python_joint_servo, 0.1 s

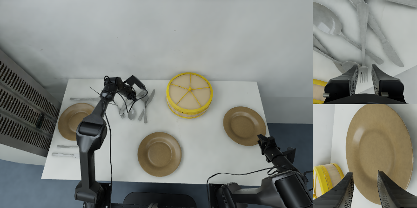R joints -72 96 -34 76 55 -58, 247 -488 102, 81 10 -57, -54 -23 -81, 28. L joints -8 132 -111 -16 58 43, 512 157 66, 24 -25 -94, 73 69 1, 25. Camera 12 -1 990, 43 2 -90, 1 -100 -2
right.servo_j([-1.255, 1.677, -0.595, 1.331, 0.956, -1.012])
right.gripper.move(0.028)
left.servo_j([-0.144, 2.304, -1.938, -0.279, 1.004, 0.753])
left.gripper.move(0.025)

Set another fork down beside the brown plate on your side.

left.servo_j([-0.144, 2.311, -1.923, -0.284, 0.985, 0.762])
